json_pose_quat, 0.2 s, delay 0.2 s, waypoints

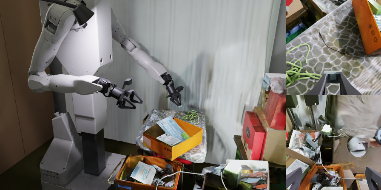R 441 -253 358, 93 -2 -36, -2 -100 2, 89. L 535 331 147, 58 -37 -72, -55 -83 -2, 19. Base. Camera 913 -1440 875, -33 88 -34, 94 35 0
{"right": {"position": [0.441, -0.253, 0.358], "rotation": [0.013, 0.825, -0.001, 0.566], "gripper": 0.089}, "left": {"position": [0.535, 0.331, 0.147], "rotation": [0.100, 0.888, -0.270, 0.358], "gripper": 0.019}, "base": [0.000, 0.000, 0.000]}

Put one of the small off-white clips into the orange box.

{"right": {"position": [0.441, -0.253, 0.357], "rotation": [0.013, 0.825, -0.001, 0.565]}, "left": {"position": [0.554, 0.261, 0.153], "rotation": [0.111, 0.887, -0.278, 0.350], "gripper": 0.014}, "base": [0.000, 0.000, -0.001]}
